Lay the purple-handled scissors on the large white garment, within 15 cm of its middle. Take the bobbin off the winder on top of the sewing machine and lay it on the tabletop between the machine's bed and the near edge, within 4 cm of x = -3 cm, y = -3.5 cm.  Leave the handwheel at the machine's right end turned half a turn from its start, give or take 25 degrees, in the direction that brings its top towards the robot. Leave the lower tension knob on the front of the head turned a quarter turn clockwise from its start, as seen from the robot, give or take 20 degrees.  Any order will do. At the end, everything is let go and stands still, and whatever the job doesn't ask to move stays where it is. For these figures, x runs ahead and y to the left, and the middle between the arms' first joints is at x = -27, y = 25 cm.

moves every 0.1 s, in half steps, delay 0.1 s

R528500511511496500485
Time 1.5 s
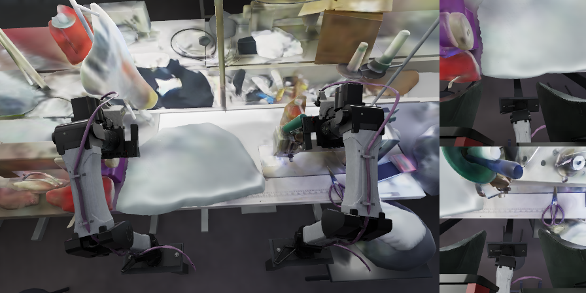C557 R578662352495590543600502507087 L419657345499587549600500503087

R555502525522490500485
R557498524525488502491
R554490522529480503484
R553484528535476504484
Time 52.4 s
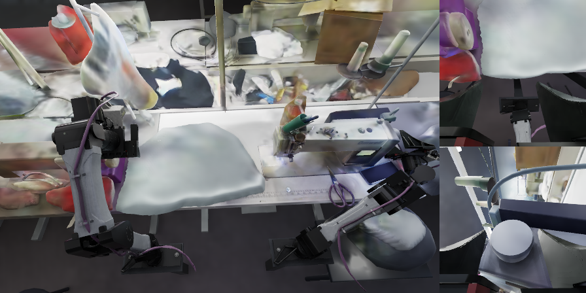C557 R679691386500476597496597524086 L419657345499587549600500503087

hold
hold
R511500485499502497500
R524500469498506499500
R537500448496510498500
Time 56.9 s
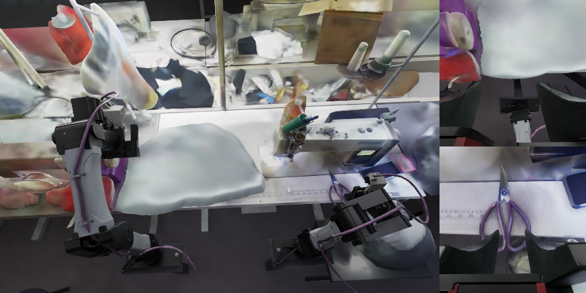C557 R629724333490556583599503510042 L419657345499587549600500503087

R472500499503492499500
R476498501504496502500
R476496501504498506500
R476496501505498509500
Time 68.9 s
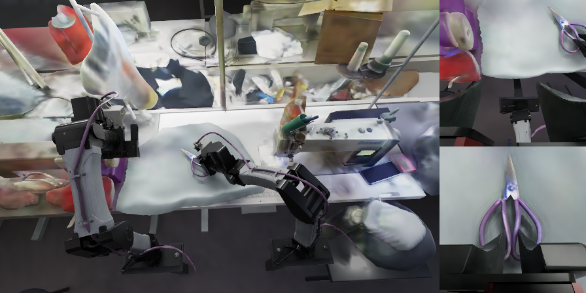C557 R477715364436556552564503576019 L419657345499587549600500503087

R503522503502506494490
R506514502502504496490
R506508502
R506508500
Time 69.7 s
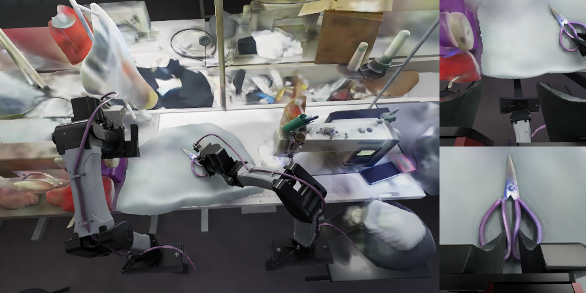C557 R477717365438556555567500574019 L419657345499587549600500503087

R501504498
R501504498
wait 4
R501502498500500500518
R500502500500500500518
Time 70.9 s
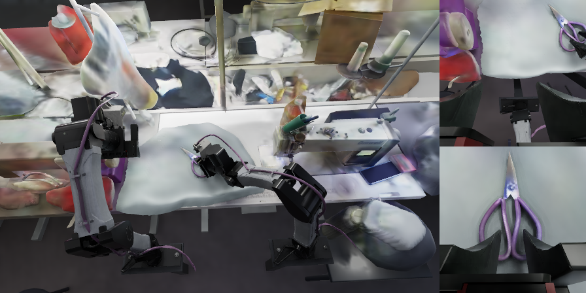C557 R477717364438556555567500574036 L419657345499587549600500503087

hold
R503480499
R504460495
R514428488
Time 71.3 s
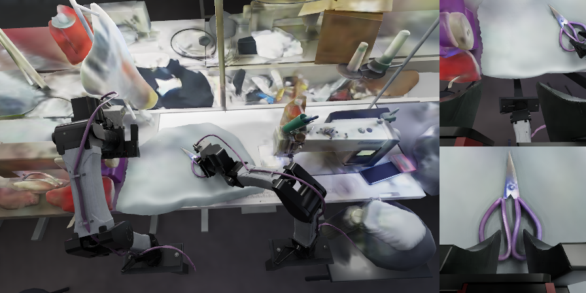C557 R478718364439557555567500574036 L419657345499587549600500503087

R520394482
R522362479506500507500
R521338481511500511500
R506362492514500514500
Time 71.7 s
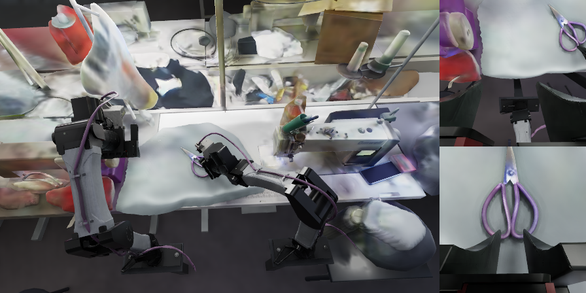C557 R484711359443564552567500574036 L419657345499587549600500503087

R495398502513500516500
R492440503509500510500
R495454502506500507500
R493454501506500507500
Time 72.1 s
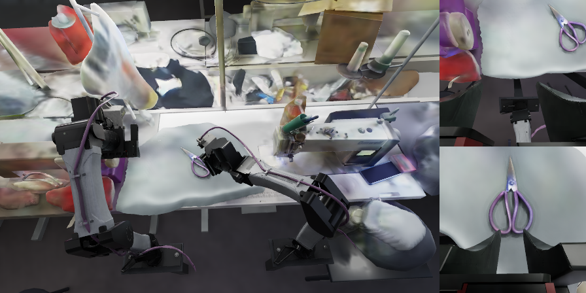C557 R484702358440560554567500574036 L419657345499587549600500503087

R495456502506500507500
R492454503508500508500
R495462502506500507500
R497478501
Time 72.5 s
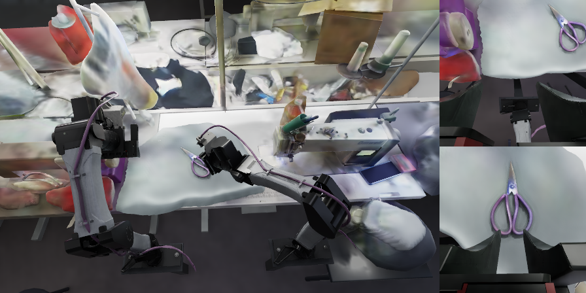C557 R484698359439558554567500575036 L419657345499587549600500503087

R500494500
hold
hold
hold
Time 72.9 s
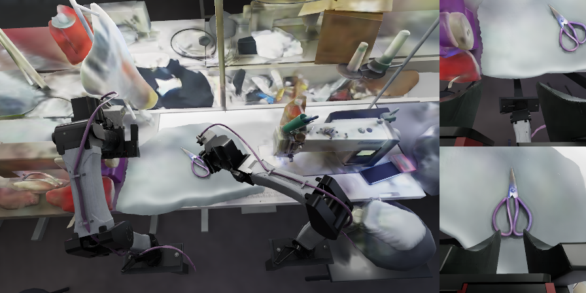C557 R483696359438556555567500575036 L419657345499587549600500503087

hold
hold
hold
hold
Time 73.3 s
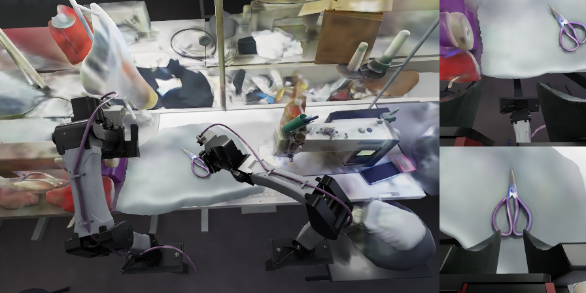C557 R483696359439556555567500575036 L419657345499587549600500503087

hold
hold
hold
hold
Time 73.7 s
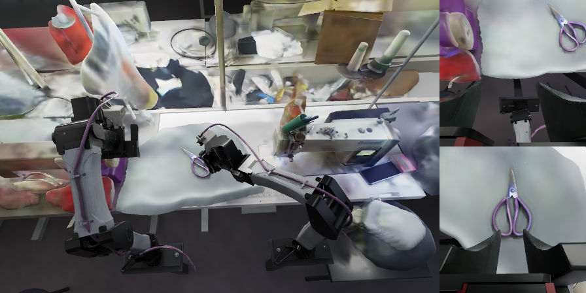C557 R483696359439556555567500575036 L419657345499587549600500503087

hold
hold
hold
hold
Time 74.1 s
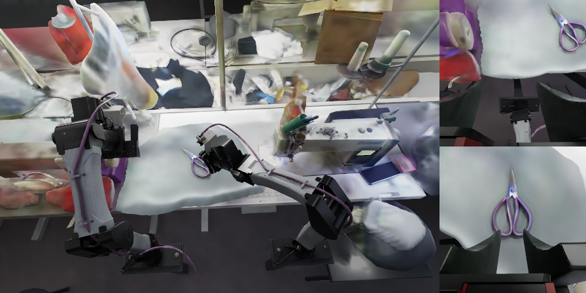C557 R483696359439556555567500575036 L419657345499587549600500503087

done
